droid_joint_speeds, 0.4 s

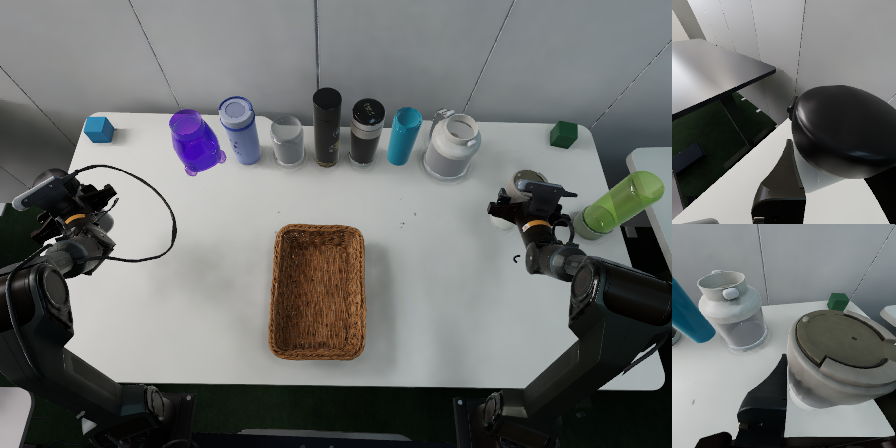R joints -17 111 -45 -13 -34 5, 457 -430 116, 85 -15 -51, -18 -98 -1, 79. L joints 21 105 -44 -32 -34 16, 402 537 160, 67 58 -46, 66 -75 1, 66. Camera 5 1 923, 42 -2 -91, 1 -100 2

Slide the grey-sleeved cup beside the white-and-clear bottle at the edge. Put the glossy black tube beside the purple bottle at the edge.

[-0.06, 0.25, -0.52, -0.72, 0.16, 0.54, 0.61, -0.03, 0.22, -0.41, 0.59, 0.27, -0.32, 0.75]
